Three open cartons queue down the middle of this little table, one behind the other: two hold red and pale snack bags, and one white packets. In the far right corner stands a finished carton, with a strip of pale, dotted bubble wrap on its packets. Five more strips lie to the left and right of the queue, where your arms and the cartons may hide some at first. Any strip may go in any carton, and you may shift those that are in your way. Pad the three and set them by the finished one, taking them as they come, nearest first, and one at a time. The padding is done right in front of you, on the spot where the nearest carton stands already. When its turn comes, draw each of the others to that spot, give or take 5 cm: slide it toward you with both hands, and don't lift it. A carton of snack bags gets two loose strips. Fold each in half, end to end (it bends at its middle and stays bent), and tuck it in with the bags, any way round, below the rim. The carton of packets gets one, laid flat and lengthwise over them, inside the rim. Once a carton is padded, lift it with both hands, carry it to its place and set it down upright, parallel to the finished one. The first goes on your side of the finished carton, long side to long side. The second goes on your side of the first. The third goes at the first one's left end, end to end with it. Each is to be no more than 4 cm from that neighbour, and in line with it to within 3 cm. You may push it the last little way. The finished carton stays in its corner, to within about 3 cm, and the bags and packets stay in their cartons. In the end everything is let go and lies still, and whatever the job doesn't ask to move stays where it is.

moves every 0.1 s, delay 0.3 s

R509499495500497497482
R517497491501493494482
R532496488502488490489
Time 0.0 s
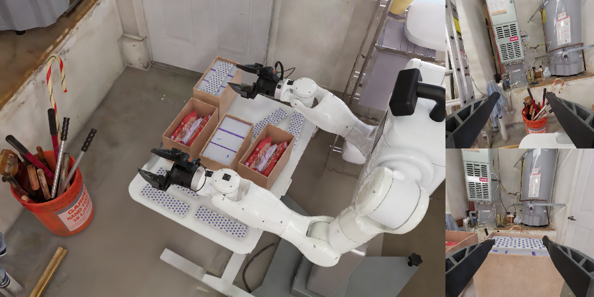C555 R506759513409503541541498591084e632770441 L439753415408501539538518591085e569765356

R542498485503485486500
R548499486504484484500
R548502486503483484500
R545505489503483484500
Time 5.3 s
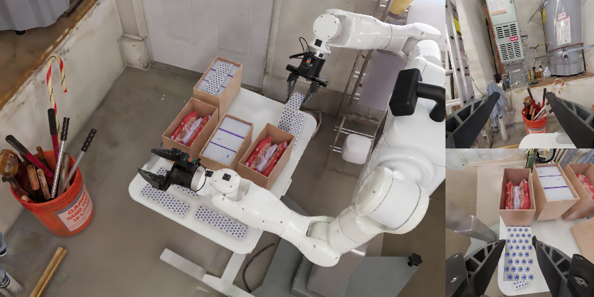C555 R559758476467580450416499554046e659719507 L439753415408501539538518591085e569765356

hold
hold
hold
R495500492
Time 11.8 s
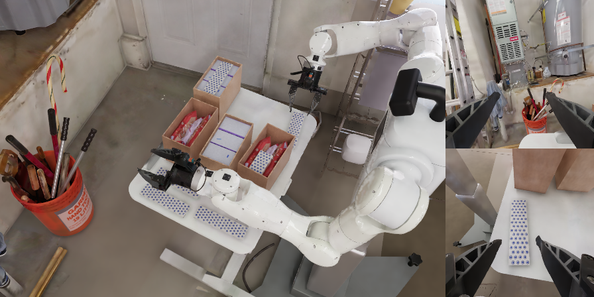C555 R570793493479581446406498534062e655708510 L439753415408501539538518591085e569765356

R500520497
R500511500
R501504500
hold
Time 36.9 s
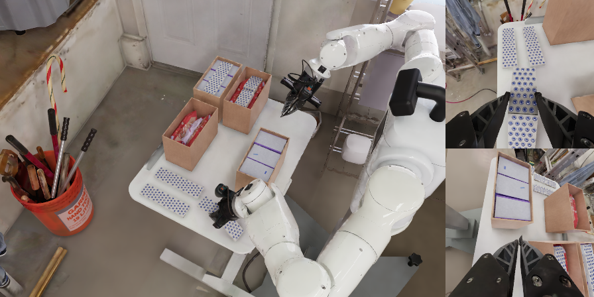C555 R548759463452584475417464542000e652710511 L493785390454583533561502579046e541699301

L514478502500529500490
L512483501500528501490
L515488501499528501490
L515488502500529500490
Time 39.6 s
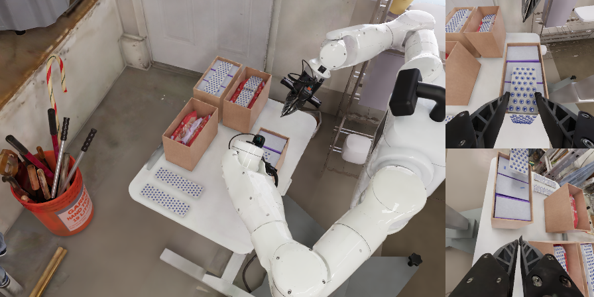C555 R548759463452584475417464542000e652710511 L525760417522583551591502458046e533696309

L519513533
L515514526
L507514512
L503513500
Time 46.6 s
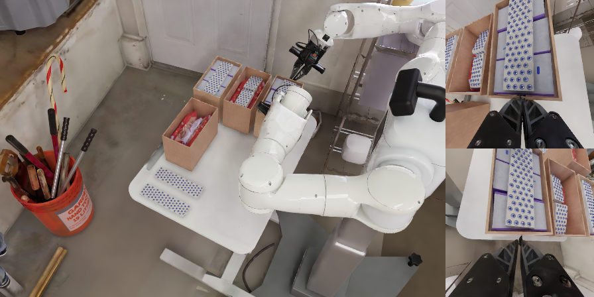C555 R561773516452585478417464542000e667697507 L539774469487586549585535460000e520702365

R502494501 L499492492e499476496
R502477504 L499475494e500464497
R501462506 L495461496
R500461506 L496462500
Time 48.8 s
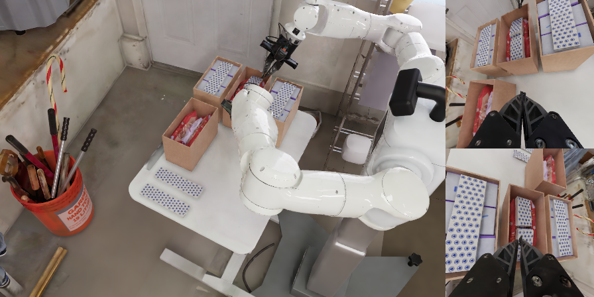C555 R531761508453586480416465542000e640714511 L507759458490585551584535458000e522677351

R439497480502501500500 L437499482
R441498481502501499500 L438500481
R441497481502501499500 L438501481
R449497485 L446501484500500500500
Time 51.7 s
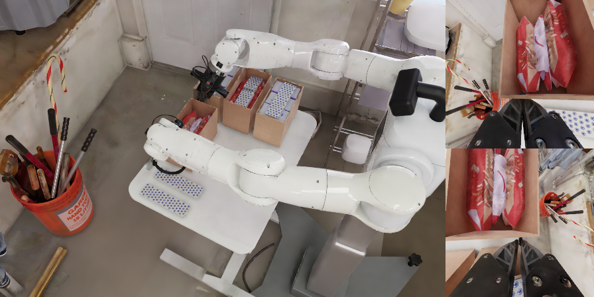C555 R475776491456589489417464543000e582717486 L451777444490585551584535458000e521700368

R522500469498496501500 L534499491
R527500466498496500500 L540499488501502499500
R528500466498496500500 L540498488e500491457
R530500467498496501500 L541498489501502499500e502496460
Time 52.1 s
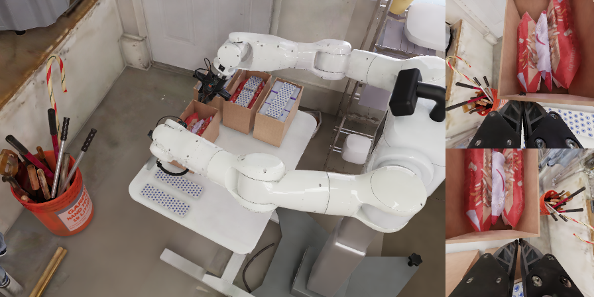C555 R478776488456589491418464545000e586719489 L454778441487586550584536460000e520696361

R531500469497496501500 L540496492503502498500
R532500471497497500500 L541496493502503498500
R532499471498497500500 L540496493502503499500
R533499470498496500500 L540496493502503500500
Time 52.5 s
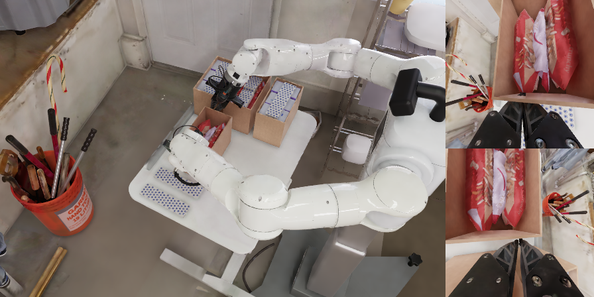C555 R489776480456589491418463543000e597724496 L467779433486586548585536460000e520691344

R533499470498496500500 L540496493502503500500
R533499471498497500500 L540495493502503499500
R533499471498497500500 L540495493502503499500
R534500470497497500500e523511503 L540495493503503499500e510505473
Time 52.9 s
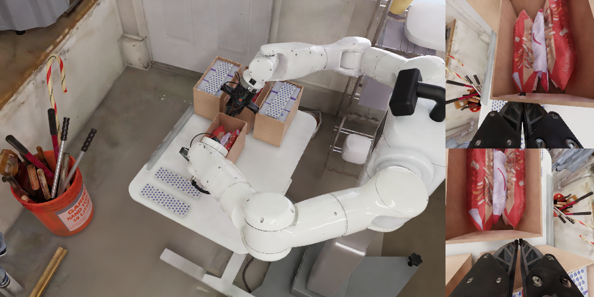C555 R502777474456589491417464543000e607727501 L480779426486586548585535460000e522689332

R534499471497497500500e523511502 L540495493503503500500e511507473
R535500471498497500500 L540495493503503499500
R535500472498497500500 L541495493502503499500
R535500471498497500500 L540495493502503500500
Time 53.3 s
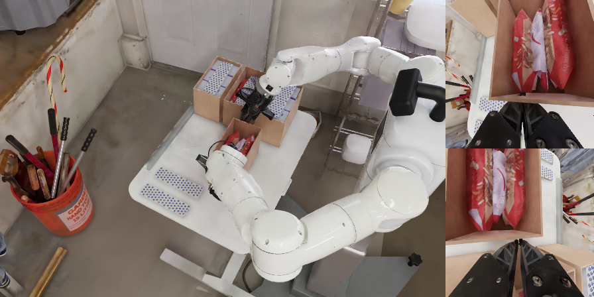C555 R515777467456589490418464544000e616729504 L493780420487587548585535460000e526690322

R534500472498497500500 L540495494503503500500
R522499478498496500500 L527495499503503499500
R520499480498496500500 L524495500503503499500
R521499481498497500500 L524494498503503500500
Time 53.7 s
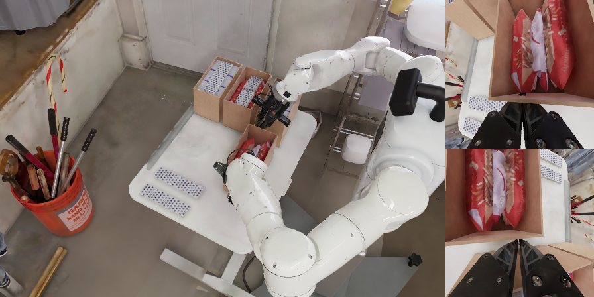C555 R528777461455589491418463544000e625730505 L506780413486587548585535460000e531691313

R518500482497497499500 L520495500502503499500
R511498492498497499500e509505498 L508494499502503499500
R508497500498497500500e511504499 L501492497502502500500e509504490
R506497502 L499494496e509504490
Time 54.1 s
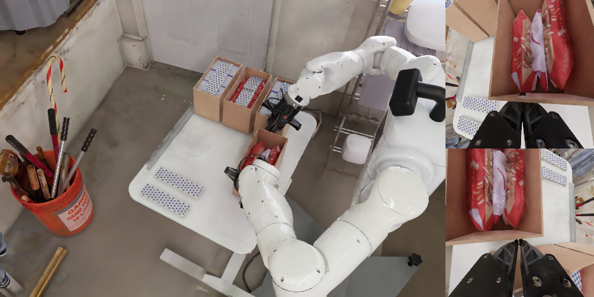C555 R535777457455589490418463543000e630730506 L513780410487587548585535460000e535692307

R504491505 L498489496
R503482504 L499482496
R501485503 L497485499
R499493502 L497493501
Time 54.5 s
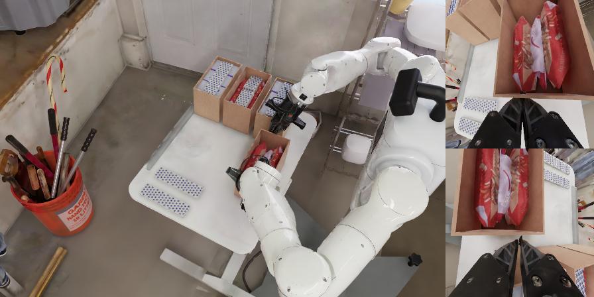C555 R538776457456589487416465541000e633731506 L515777408489586550584535459000e537693304

hold
hold
hold
R498489502 L496499492502494499540
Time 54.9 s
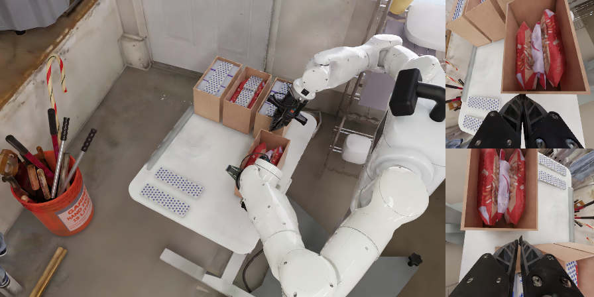C555 R539772458456589487416464541000e634729507 L514773408489586550584535459000e539693302

R496478503 L493499485503488498540
R499468511 L490499475505479496540
R505464516499500502500 L488499470506474495537
R520475524498500503500 L483503476506472494524
R531489528497499503500 L478505486506471494511
R532500525497500501500 L472511502506471494500
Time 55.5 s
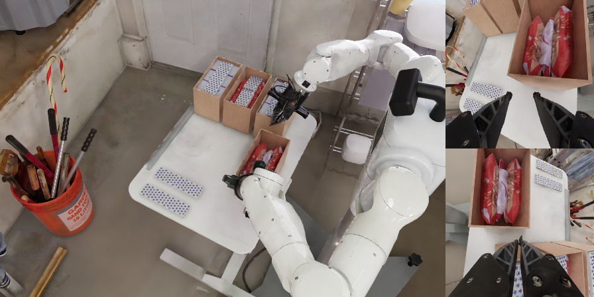C555 R539764460457589486416465541000e635725508 L511773401481584552592533480049e545694297

R526502520 L467515514506472494500
R514503511 L465518523506473494500
R505503505 L463519525506472495500
Re502495500 L464520526505472495500e467516540
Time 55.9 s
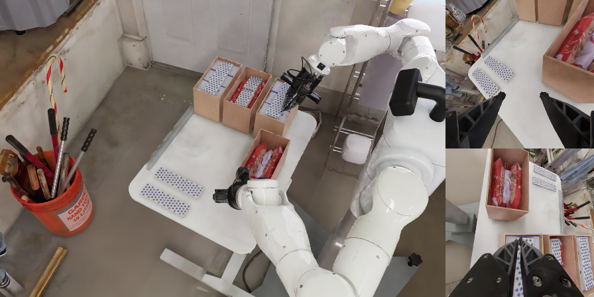C555 R549758468453586481417464542000e651716510 L500775398466581548594525524065e546696297

Re502495500 L464520526505473494500e471521541
L465519526507473494500
L465518524506472495500
L473515519504479496500
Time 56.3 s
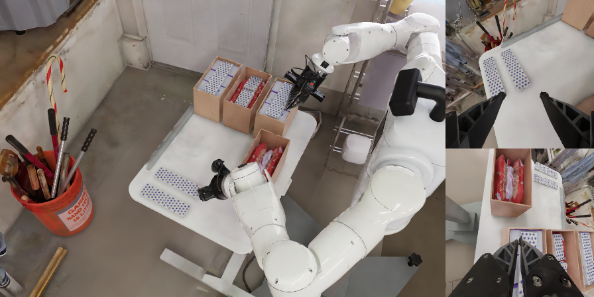C555 R552759470454587482416464542000e656712510 L483782409454580538574512566065e531700314

L480511516503485497500
L488506507502492498500
L496502503
hold
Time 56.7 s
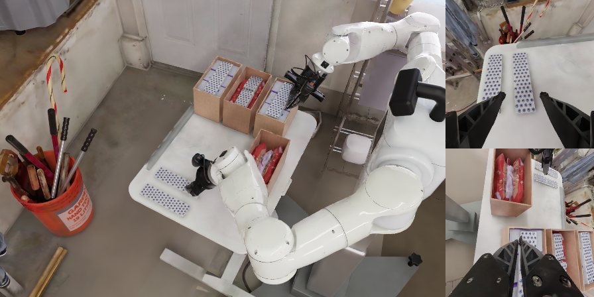C555 R552759470454587482417464542000e656711510 L473788416449581529553504585065e524705326

hold
hold
hold
L496508504500499500500
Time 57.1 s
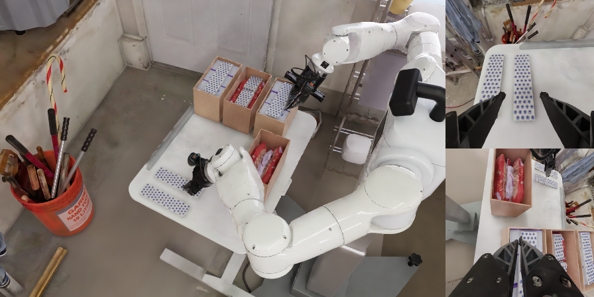C555 R552759470454587482416464542000e656711510 L471789417448581527549502587065e523707330

L492516509
L493524510500499500500
L494527507
L497526503
L499522500
L500512499
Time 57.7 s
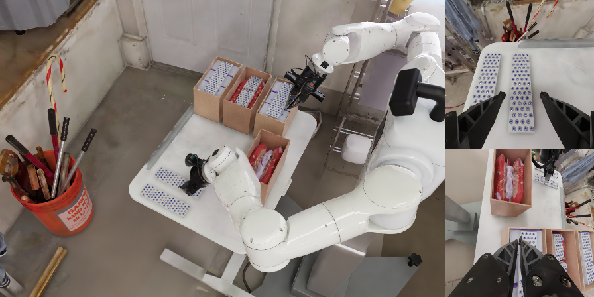C555 R552759470454587482417464542000e656711510 L468795421448581527548501588065e522709334

L501505499
hold
hold
L500500501500500500469
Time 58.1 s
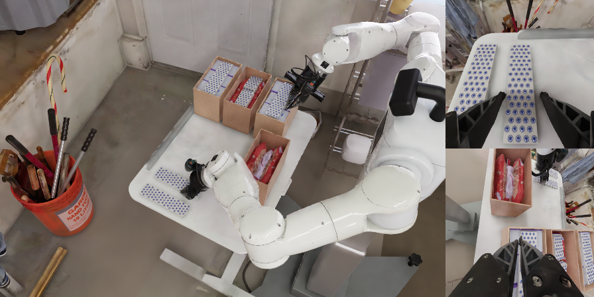C555 R552759470454587482417464542000e656711510 L468802421448581527547501588065e522712337

L500500501500500500469
L500500500500500500480
L500500500500500500490
L500500500500500500490
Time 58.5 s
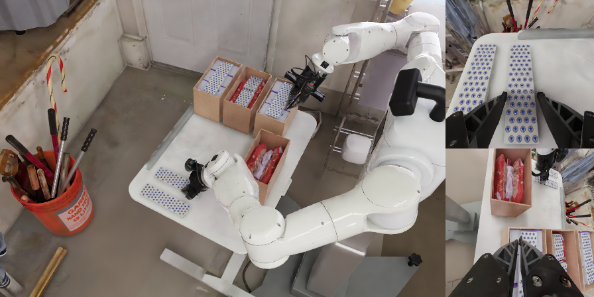C555 R552759470454587482417464542000e656711510 L468802421448581527548501588050e522712337

L500500500500500500490
L500490500499504500490
L500481500499508500490
L499464500500515501490
L501453498500520501490
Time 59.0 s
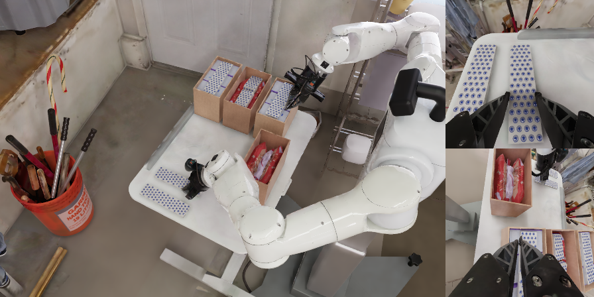C555 R552759470454587482417464542000e656711510 L468801421449581527548502587046e522712336

L508451490500524501490
L516456485500526500490
L524466477500527500490e520485458
L527470475500527501490e523489459
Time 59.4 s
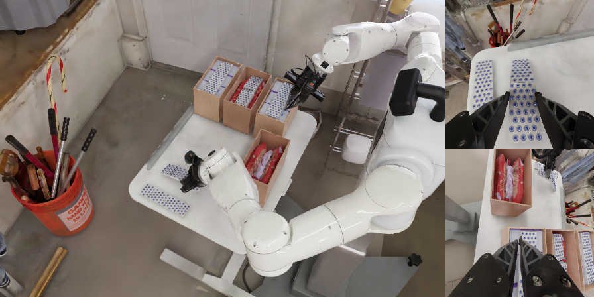C555 R552759470454587482417464542000e656711510 L470788421457582538568502573046e524704328

L531475471500526500490
L532475472500526500490
L532477470499526500490
L532476472500526500490
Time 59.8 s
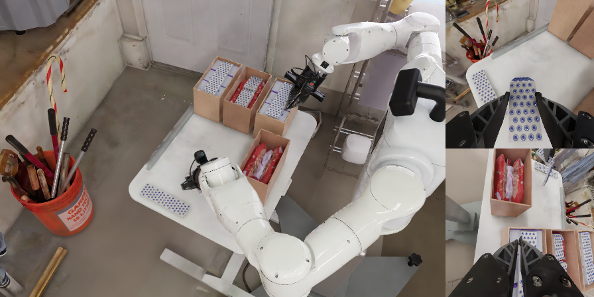C555 R552759470454587482417464542000e656711510 L481775412476582552592502540046e531698313

L531476472500526500490
L531477472500527500490
L530477473500526501490
L529478474500524501490
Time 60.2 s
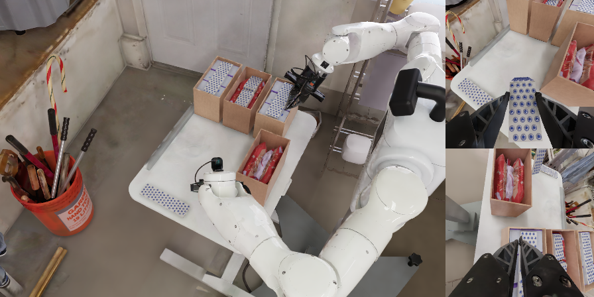C555 R552759470454587482417464542000e656711510 L495766401499583556600501501046e540694302

L522483480500518500490
L515487486500513501490
L507493493500507501490
L501496499
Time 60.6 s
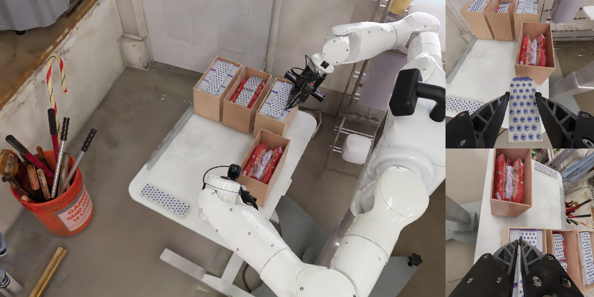C555 R552759470454587482417464542000e656711510 L508758390519583553594501465046e546693296

hold
hold
hold
hold
